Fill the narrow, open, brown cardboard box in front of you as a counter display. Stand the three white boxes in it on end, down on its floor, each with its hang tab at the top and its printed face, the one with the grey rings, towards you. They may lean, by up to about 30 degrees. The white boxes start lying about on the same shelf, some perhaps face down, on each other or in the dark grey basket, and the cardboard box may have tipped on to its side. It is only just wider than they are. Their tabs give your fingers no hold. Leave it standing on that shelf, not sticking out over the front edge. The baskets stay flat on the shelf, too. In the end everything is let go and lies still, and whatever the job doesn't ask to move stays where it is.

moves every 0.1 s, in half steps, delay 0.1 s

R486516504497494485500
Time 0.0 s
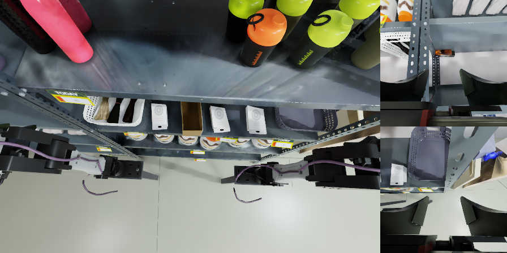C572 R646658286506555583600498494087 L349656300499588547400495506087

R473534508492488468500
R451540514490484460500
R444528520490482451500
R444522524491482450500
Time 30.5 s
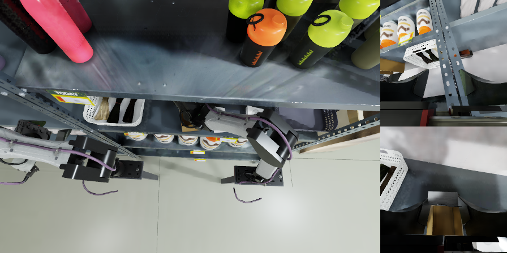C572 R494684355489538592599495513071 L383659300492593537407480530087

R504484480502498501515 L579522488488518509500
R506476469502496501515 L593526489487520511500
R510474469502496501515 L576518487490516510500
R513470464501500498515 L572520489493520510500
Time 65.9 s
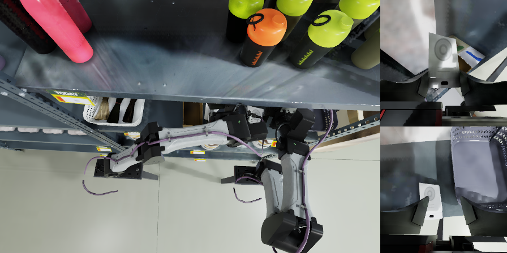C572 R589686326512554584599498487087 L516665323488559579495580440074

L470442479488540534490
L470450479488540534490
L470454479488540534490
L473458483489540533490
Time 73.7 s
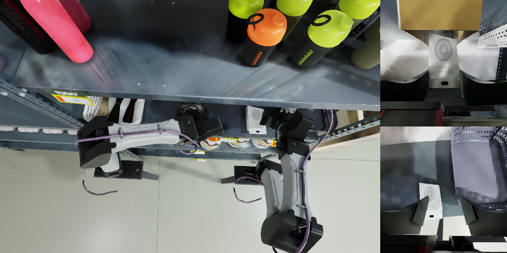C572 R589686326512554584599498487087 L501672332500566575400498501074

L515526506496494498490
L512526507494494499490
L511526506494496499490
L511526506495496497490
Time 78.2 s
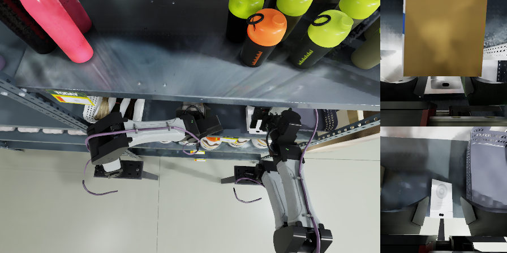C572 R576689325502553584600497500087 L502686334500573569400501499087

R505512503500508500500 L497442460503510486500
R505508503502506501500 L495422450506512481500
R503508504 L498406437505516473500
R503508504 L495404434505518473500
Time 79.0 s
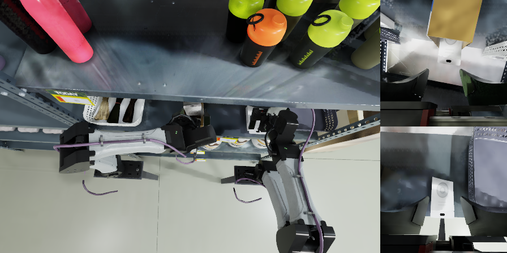C572 R577690325503554584600497499087 L501670321522570568402519512087

R503508504 L419470477482494483500
R503508504 L411482484479490484500
R503506504 L406488488480488487500
R503508504 L399488488480486487500
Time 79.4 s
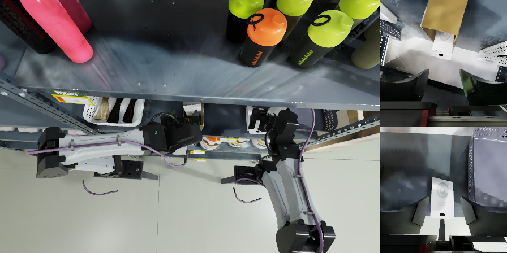C572 R577690325503554584600497499087 L490666319526573563404527509087

R503508504 L398490486479486484500
R503506504 L403496486480488487500
R503508504 L400496482478488486500
R504508502 L400500480478486486500
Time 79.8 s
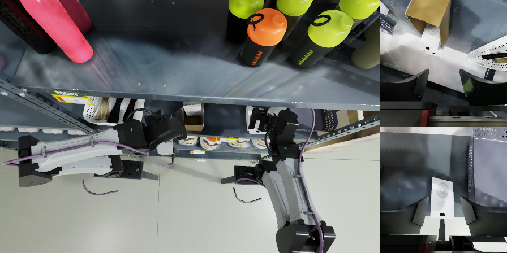C572 R577690325503554584600497499087 L478664319529576559406535501087

R504508502 L405504478478488486500
R503508504 L405508473478486486500
R504508502 L405510469479486484500
R503506504 L412512468480488487500
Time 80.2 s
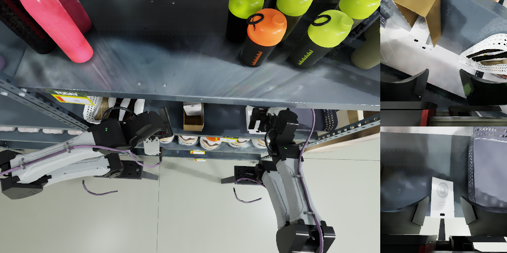C572 R577690325503554584600497499087 L465663318531577555410542492087

R503508504 L420510470483486486500
R503508504 L433510473486488488500
R503506504 L442512473488490489500
R504508502 L450510475490490490500
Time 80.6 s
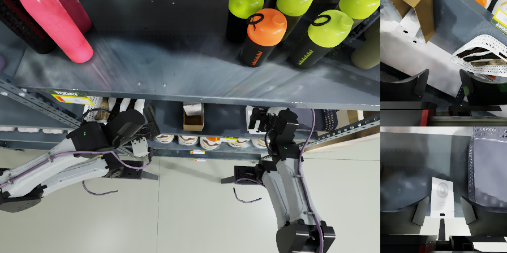C572 R577690325503554584600497499087 L454663316532578554413547483087

R504508502 L464508478490494493500
R503508504 L469508478492496493500
R503508504 L470510479494496494500
R503506504 L470506479495494493500
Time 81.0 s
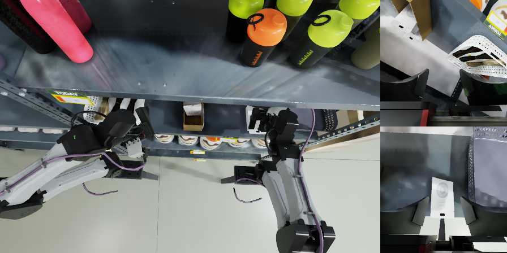C572 R577690325503554584600497499087 L450662315532578554416549480087

R504508502 L470508479495496493500
R504508502 L469506481495494493500
R503508504 L471508482497496494500
R503508504 L478508481496498495500
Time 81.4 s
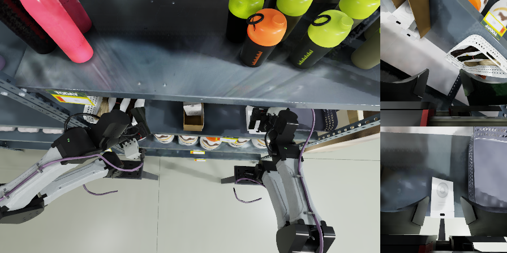C572 R577690325503554584600497499087 L447662315533577555418552477087

R504506502 L484508482
R503508504 L488508484
R503508504 L490506485
R504508502 L490506485
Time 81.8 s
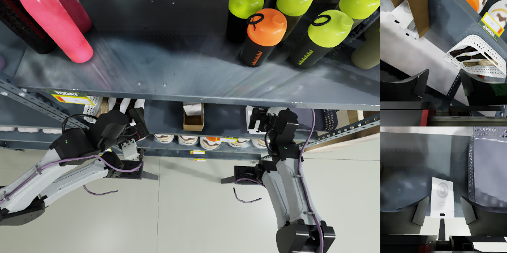C572 R577690325503554584600497499087 L446662314533577554418552477087

R503506504 L489504487
R504508502 L489504487
R504508502 L489504487
R503508504 L492504486
R504508502 L492504486
R503506504 L492506489
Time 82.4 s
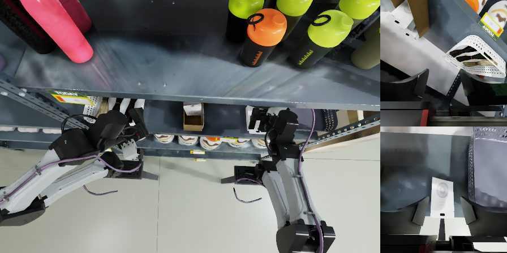C572 R577690325503554584600497499087 L446662314533577554418552477087

R504508502 L492506489
R503508504 L494506490
R503506504 L494504490
R503508504 L494504490
R503506504 L493504492
R504508502 L493504492
R503508504 L493504492
R503508504 L494504490
R504508502 L494504490
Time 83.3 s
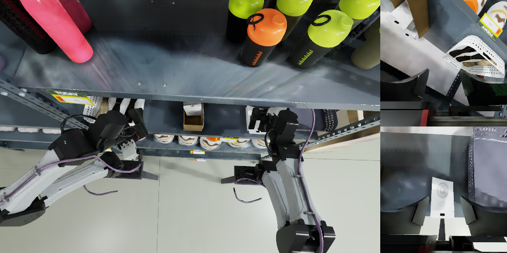C572 R577690325503554584600497499087 L446662314533577554418552476087

R504508502 L494504490
R504508502 L493504492
R503508504 L493504492
R504508502 L494504490
R504506502 L494504490
R503504504 L493504492
R503504504 L493504492
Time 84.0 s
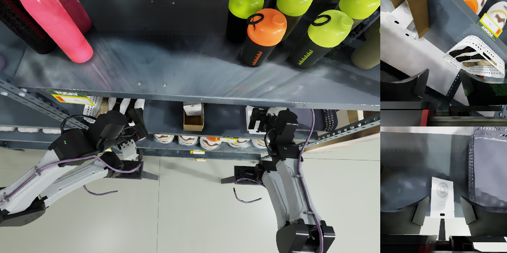C572 R577690325503554584600497499087 L446662313533577554418552476087

R501522494496502500500 L493504492
R498542483488500500500 L493504492
R497560476481500501500 L493504492
R494566474477498501500 L495502493
R494568474472498501500 L498502495
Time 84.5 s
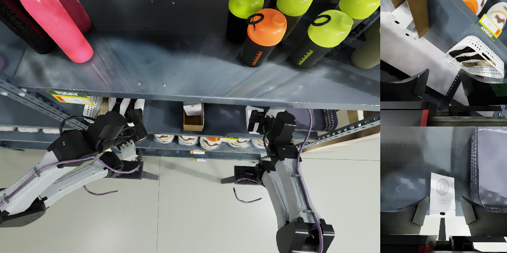C572 R577697322503559580600497499087 L445663313534577554418553476087

R494566474472498501500
R495556477475498500500
R495546479478498499500
R496530486487498500500
